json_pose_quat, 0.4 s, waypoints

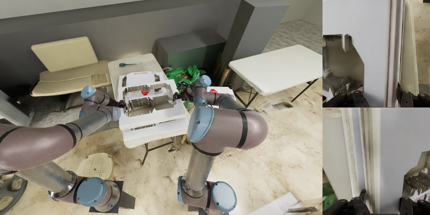R 631 -120 152, 23 49 -84, -20 87 45, 56. L 532 287 146, 26 -40 -88, -21 87 -45, 58. Camera -74 -39 958, 62 4 -79, 3 -100 -2
{"right": {"position": [0.631, -0.120, 0.152], "rotation": [0.139, -0.069, 0.957, 0.246], "gripper": 0.056}, "left": {"position": [0.532, 0.287, 0.146], "rotation": [0.105, -0.132, 0.961, -0.221], "gripper": 0.058}}

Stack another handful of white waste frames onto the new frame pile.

{"right": {"position": [0.606, -0.128, 0.155], "rotation": [0.138, -0.073, 0.957, 0.246], "gripper": 0.017}, "left": {"position": [0.505, 0.275, 0.148], "rotation": [0.110, -0.134, 0.960, -0.221], "gripper": 0.018}}
